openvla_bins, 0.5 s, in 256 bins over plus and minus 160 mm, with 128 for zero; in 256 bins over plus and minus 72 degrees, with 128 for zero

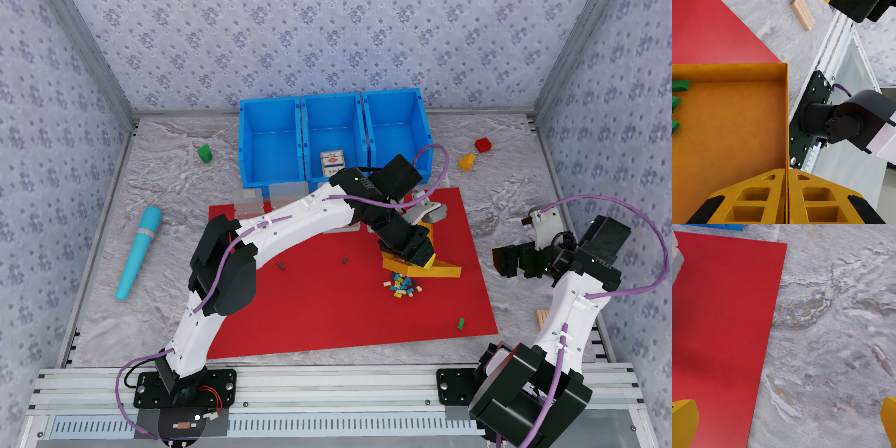R 378 46 903, -18 -23 96, 97 -22 13, 94. L 173 75 857, 67 65 37, 40 10 -91, 2. Camera 950, -1 -50 -86

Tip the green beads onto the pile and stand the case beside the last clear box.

127 128 128 128 128 128 255 130 115 132 70 78 103 0
